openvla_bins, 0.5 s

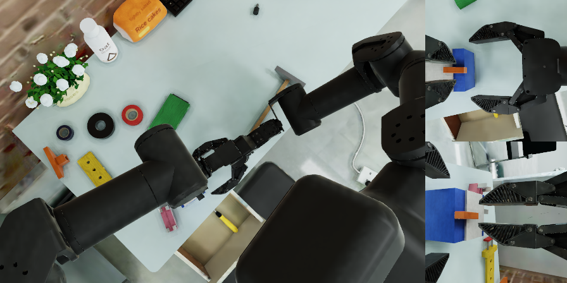R -43 105 942, -78 59 20, -57 -81 13, 100. L -50 109 875, 1 16 99, 55 82 -14, 25. Camera 998, 0 -17 -99

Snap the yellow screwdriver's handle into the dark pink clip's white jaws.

123 85 127 152 145 108 208 133 147 116 173 156 104 86
